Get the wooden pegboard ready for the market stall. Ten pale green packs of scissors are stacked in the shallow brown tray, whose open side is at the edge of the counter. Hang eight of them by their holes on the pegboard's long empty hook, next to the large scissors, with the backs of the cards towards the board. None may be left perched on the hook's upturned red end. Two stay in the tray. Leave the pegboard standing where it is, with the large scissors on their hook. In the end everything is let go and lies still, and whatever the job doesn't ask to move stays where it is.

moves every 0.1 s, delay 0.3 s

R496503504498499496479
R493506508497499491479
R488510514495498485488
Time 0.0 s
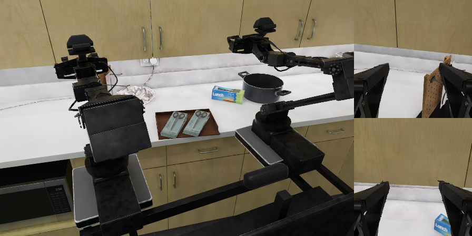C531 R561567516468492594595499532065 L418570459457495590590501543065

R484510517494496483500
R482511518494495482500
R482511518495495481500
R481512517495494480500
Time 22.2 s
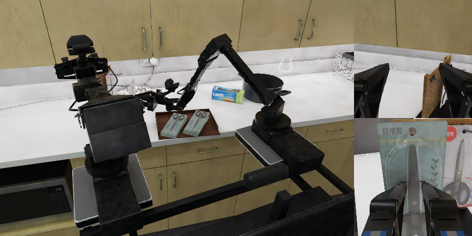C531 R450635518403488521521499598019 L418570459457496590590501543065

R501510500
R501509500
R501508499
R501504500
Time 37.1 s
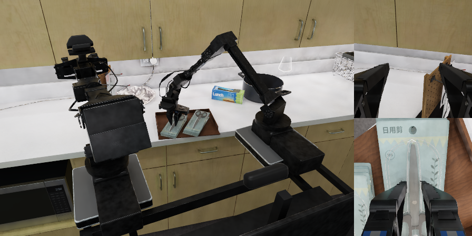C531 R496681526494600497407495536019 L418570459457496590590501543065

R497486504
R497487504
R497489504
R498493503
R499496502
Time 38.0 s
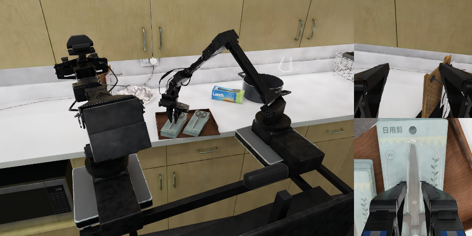C531 R496677526494600497407495536019 L418570459457496590590501543065

R500492500499502503500
R499485500498503505500
R498479500496506509500
R499477501494507511500
R500478501493509512500
R499478500493509513500
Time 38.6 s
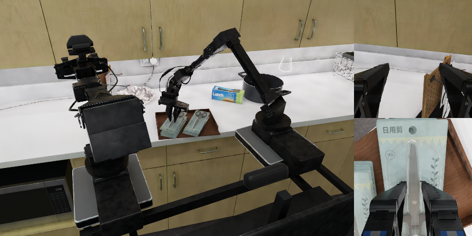C531 R495674525490599496408492538019 L418570459457496590590501543065

R497480498492509513500
R496481497492509513500
R495481498492510513500
R494482498492510513500
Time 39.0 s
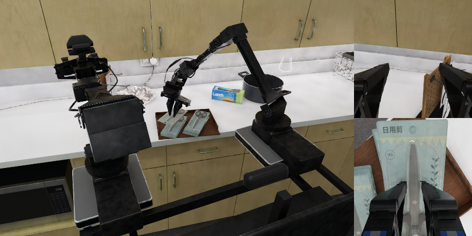C531 R494666525475596490414483548019 L418570459457496590590501543065

R493483497492509513500
R493483497492509513500
R492483497492509513500
R491484496492509513500
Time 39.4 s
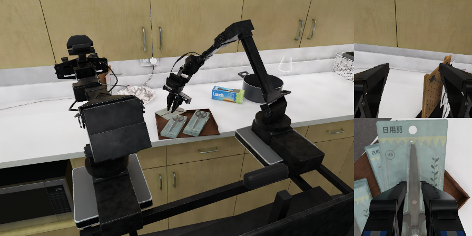C531 R492659524459590485423474558019 L418570459457496590590501543065

R491485497492510513500
R491485496492510513500
R491486497492510513500
R490487497492510513500
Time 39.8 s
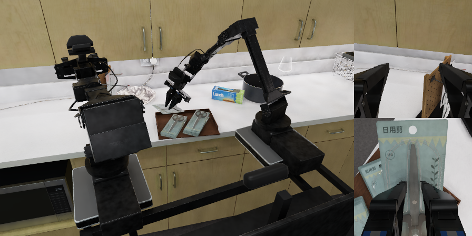C531 R488653522445581483433469567019 L418570459457496590590501543065

R490488497492510513500
R489488496492509513500
R488488497492509513500
R489489498491509513500
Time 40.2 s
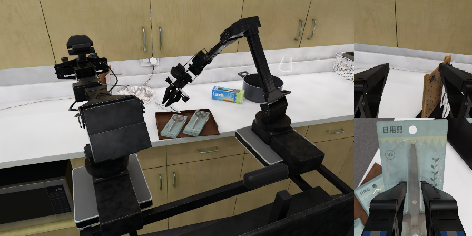C531 R484647520431570483446465576019 L418570459457496590590501543065

R488489498491510513500
R488490498492510513500
R488492498492510513500
R487493496491509513500
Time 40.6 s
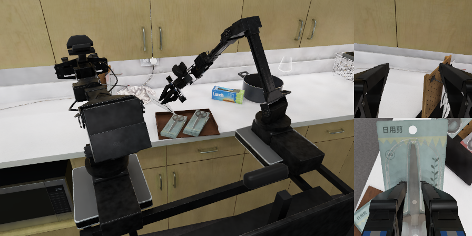C531 R480643519420558484459465584019 L418570459457496590590501543065

R486494494491508513500
R486498493491508512500
R486501494490508512500
R486504494490508512500
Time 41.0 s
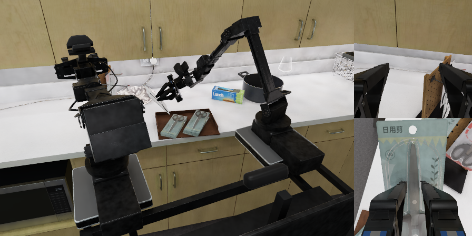C531 R476637519410543490474466591019 L418570459457496590590501543065

R487505494490508512500
R487506495490509512500
R487506495490509512500
R487506496490509511500
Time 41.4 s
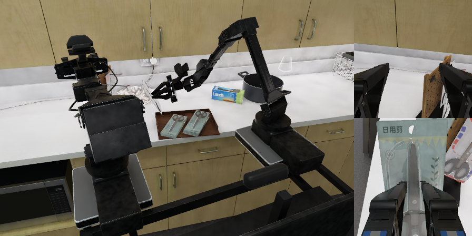C531 R471634518405530495486470594019 L418570459457496590590501543065

R488508497491508511500
R488509498491508511500
R489510498491508512500
R488508499491509512500
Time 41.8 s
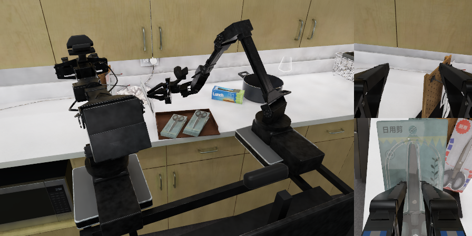C531 R466631517401512504502479598019 L418570459457496590590501543065

R488508500492508511500
R488507501494507510500
R490508503495506509500
R491508503496505507500
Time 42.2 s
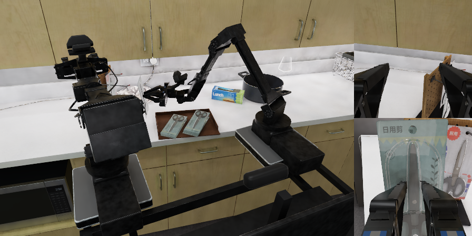C531 R461631516401499513513490599019 L418570459457496590590501543065

R489511503497504504500
R486513502
R489512502
R491514502
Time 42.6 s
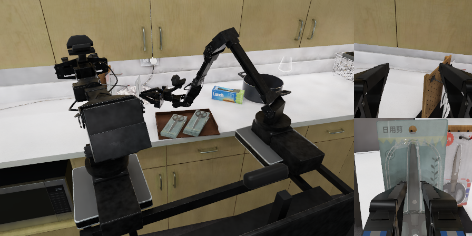C531 R458631517403489520521498598019 L418570459457496590590501543065

R492514502
R492513501
R492513500
R492514501
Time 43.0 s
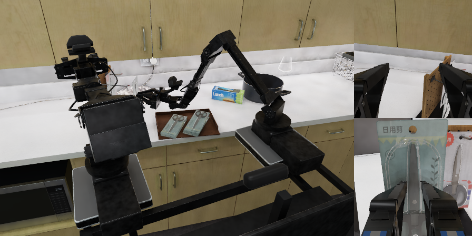C531 R454632517403488522522498598019 L418570459457496590590501543065

R494513501
R494513499
R494512500
R495511500
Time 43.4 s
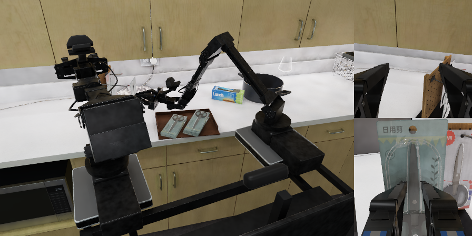C531 R452633518403488522522498598019 L418570459457496590590501543065

R497510500
R499510500
R499510499
R500510500
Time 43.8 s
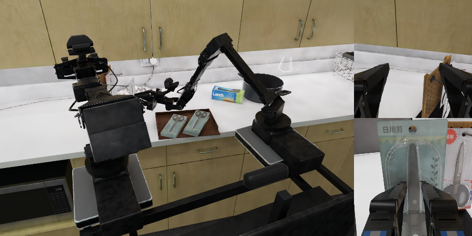C531 R450634518403488522522498598019 L418570459457496590590501543065

R499509499
R499507500
R499504499
hold
hold
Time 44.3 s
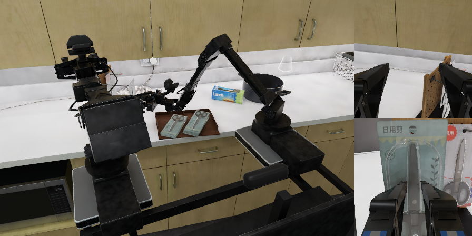C531 R450636518403489522522498598019 L418570459457496590590501543065

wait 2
R498501501
R495502502
R494503502
R493503501
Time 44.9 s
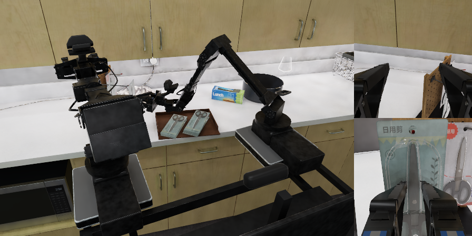C531 R450636518403489522522499598019 L418570459457496590590501543065

R494503501
R493503501
R495503500
R498501500
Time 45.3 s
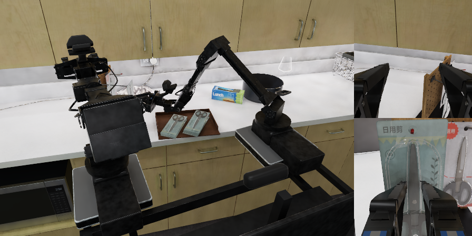C531 R448637519403489522522499598019 L418570459457496590590501543065

hold
hold
hold
R497501501
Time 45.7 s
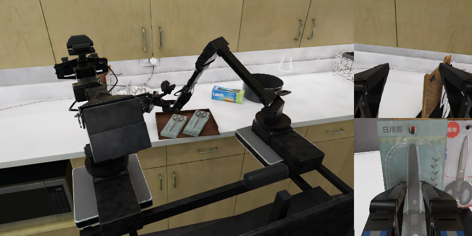C531 R447638519403489522522499598019 L418570459457496590590501543065

R494503501
R490504501
R488503501
R481501503
R475500504
R481500502
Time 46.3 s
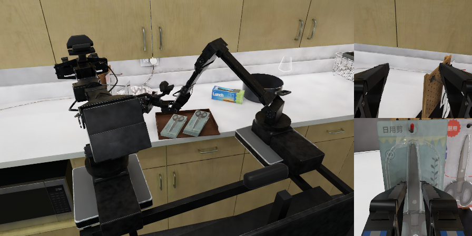C531 R445638519403489522522499598019 L418570459457496590590501543065

R481499501
R482499503
R482499504
R488499502
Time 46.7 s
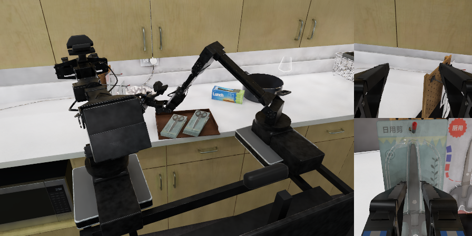C531 R438639520403489522522499598019 L418570459457496590590501543065

R490499502
R490498502
R490498502
R490498501
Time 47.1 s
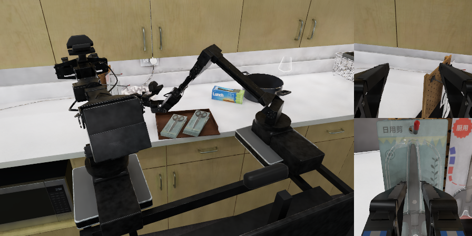C531 R433639521403489522522499598019 L418570459457496590590501543065

R490498502
R490498502
R491497501
R495497501
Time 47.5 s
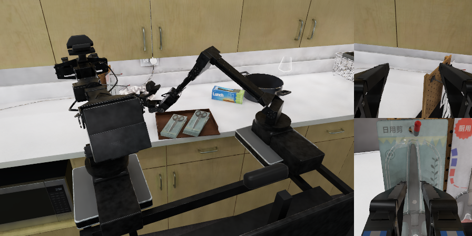C531 R430639521403489522522499598019 L418570459457496590590501543065

R497498500
R498497500
R499498500
hold
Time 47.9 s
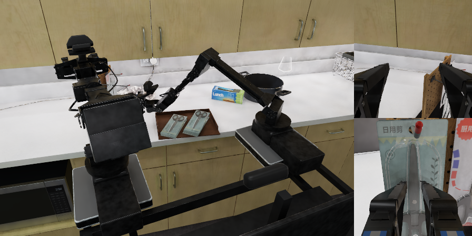C531 R427639522403489522522499598019 L418570459457496590590501543065

R499498500
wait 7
R499500499500500500514
R500501500500500500514
R509501499500500500510
R518502498
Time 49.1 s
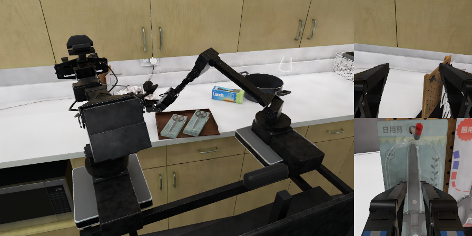C531 R427639522403489522522498598020 L418570459457496590590501543065

R531503497501498497500
R539497500504497495500
R539493504505497495500
R537496504507495491500
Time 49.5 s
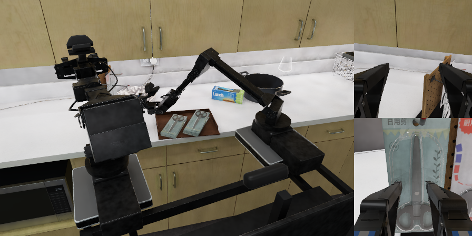C531 R430642520403491520520500598032 L418570459457496590590501543065

R535499501509492487500
R535501500510489485500
R536503502510489484500
R537506503510490483500
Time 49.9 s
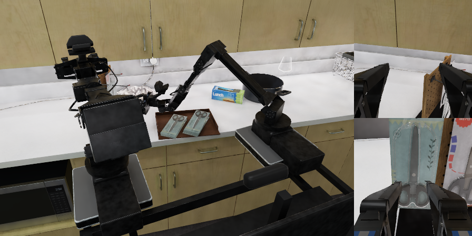C531 R442643519401498514514493599032 L418570459457496590590501543065

R537507502509490483500
R536507501509489483500
R535509502509489482500
R535509503510489482500
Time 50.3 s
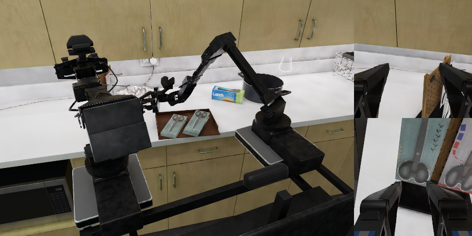C531 R453645519401516501497479598032 L418570459457496590590501543065

R535511503510490483500
R534511503509490483500
R534512503509490483500
R533513503509489483500
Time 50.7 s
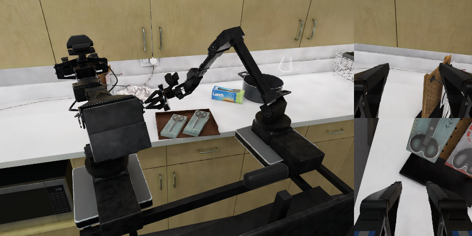C531 R462648520406534491481472594032 L418570459457496590590501543065

R532513504510489483500
R530511506510490483500
R528510507511490484500
R526510508511490484500
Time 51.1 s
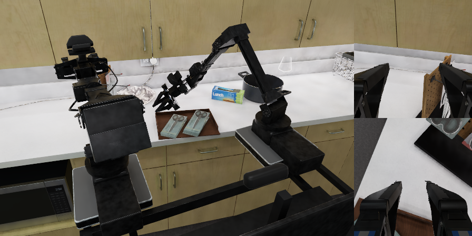C531 R473653520417554484462467586032 L418570459457496590590501543065

R525511509511489484500
R523512509511489484500
R522512507510489484500
R521513507510489483500
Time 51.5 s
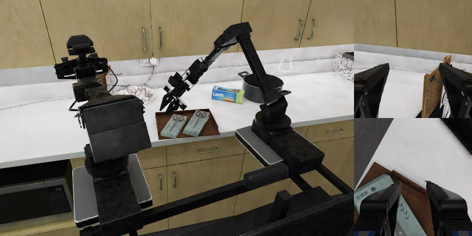C531 R483660521435573480441469575032 L418570459457496590590501543065

R518514505510489483500
R515516503510488483500
R514519502510488483500
R509515501506492489500
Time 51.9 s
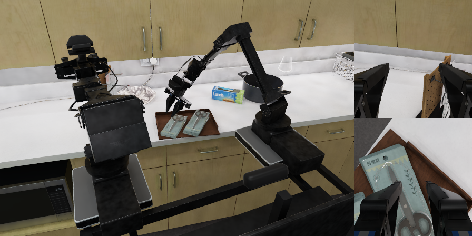C531 R491664524454587482427474563032 L418570459457496590590501543065

R508515500505493490500
R508516500505493489500
R508516499505493489500
R505514498505493490500
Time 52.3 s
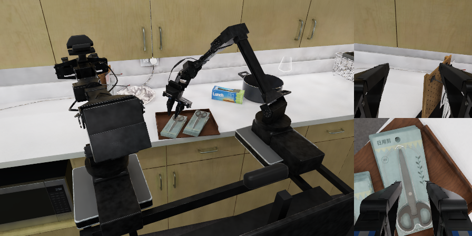C531 R494668525471595487416481551032 L418570459457496590590501543065

R504513498504494491500
R505514498504494491500
R504510499502496494500
R503510499502497495500
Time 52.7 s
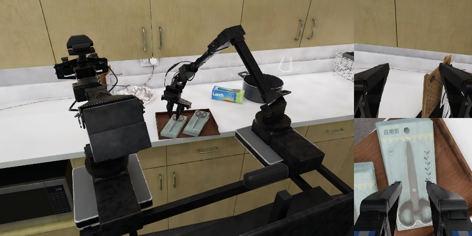C531 R496672525483598492410488543032 L418570459457496590590501543065

R503511499502497495500
R503509498501498497500
R502507498
R502505498
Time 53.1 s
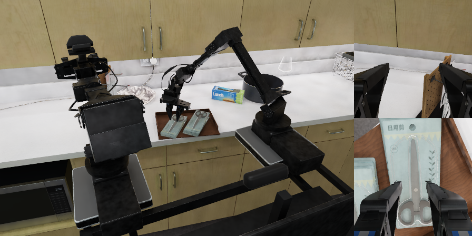C531 R497674526490599495408492538032 L418570459457496590590501543065

R502505498
R503504499
R502504499
R502504498
R502503498
R502502499
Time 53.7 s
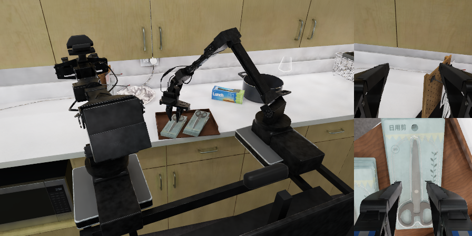C531 R497675525492600496407494537032 L418570459457496590590501543065

R502501499
R502501499
R502501499
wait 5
R498506501
R496510501
R494511502
R492508504
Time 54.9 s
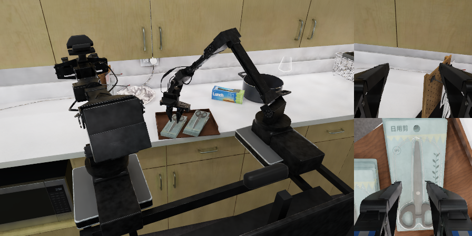C531 R497676525492600495407494537032 L418570459457496590590501543065

R492506504
R493504503
R494503502
R494503502
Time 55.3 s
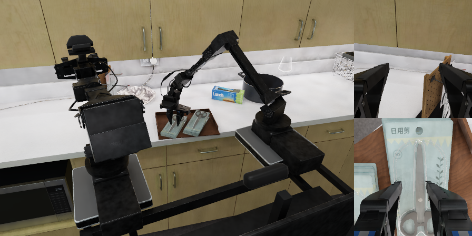C531 R498680525493600494407496537032 L418570459457496590590501543065

R495503502
R495505501
R495504502
R496504500
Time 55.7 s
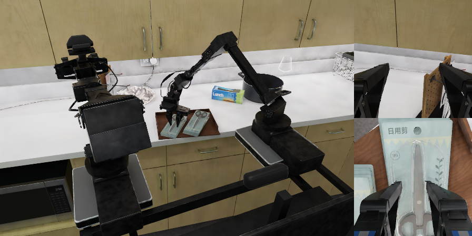C531 R497682525493600495407495537032 L418570459457496590590501543065

R496503500
R497504499
R497504500
R497504499
R497504500
R497503500
R496503500
R497504500
R497503499
R496503500
R496503500
R497504499
R497503500
R497504500
R497503499500499500494
R497504499500499500494
R497503500501499500488
R497504499500499500488
R498504499500499499488
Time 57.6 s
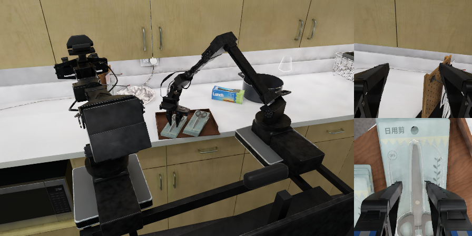C531 R497682526492600495407494538029 L418570459457496590590501543065

R499503499500499499489
R500503498500499499494
R500504499500499499494
R500500499500499500494
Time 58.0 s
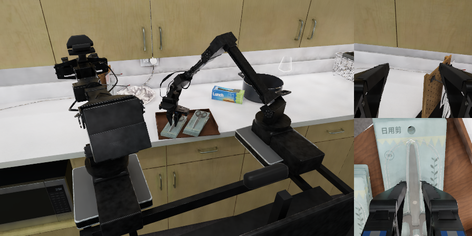C531 R496682526492600496407494537019 L418570459457496590590501543065

R499496499500500500504
R500491499
R500484499
R500485499
R497487500
R495488502
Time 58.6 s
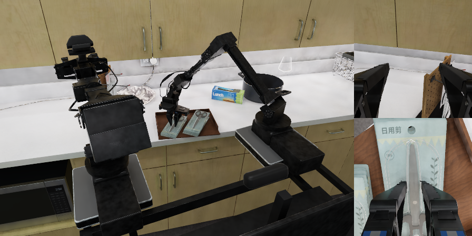C531 R496682526492600496407494537019 L418570459457496590590501543065

R495488503
R495488503
R495488503
R496490502
R497494501
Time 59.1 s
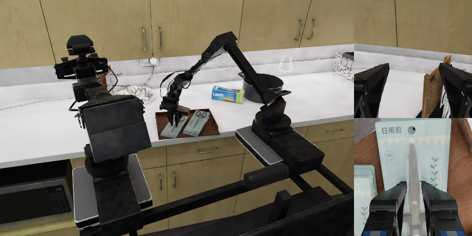C531 R497682525494600494407496537019 L418570459457496590590501543065

R499497500
hold
hold
hold
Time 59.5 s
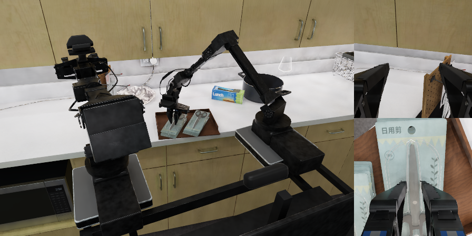C531 R496679526492600495407495537019 L418570459457496590590501543065

hold
R499492500499501502500
R498484500497503505500
R497478500495506509500
R498476501494508511500
R500477503493509512500
R499478502493509513500
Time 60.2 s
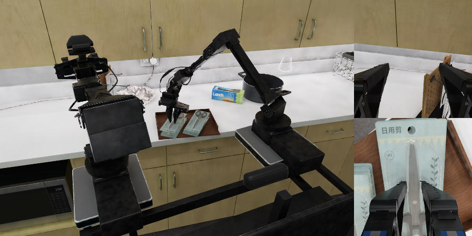C531 R495675524489599493408492538019 L418570459457496590590501543065

R497479501493510513500
R496479500493510513500
R494480499493510513500
R494480499493510513500
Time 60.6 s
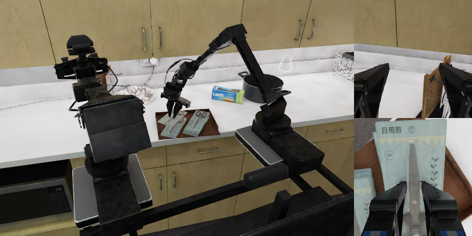C531 R494667524474596487414483548019 L418570459457496590590501543065

R494482499492510512500
R493482499492510512500
R493483499492510513500
R492483499492510513500
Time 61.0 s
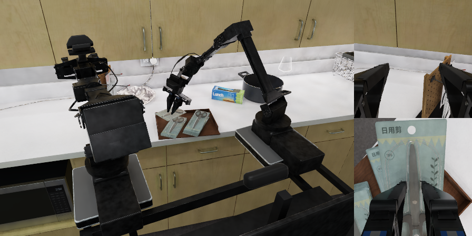C531 R491660523459590483422475558019 L418570459457496590590501543065

R491483500493510513500
R491485499492510513500
R490485499492510513500
R490486499492510513500
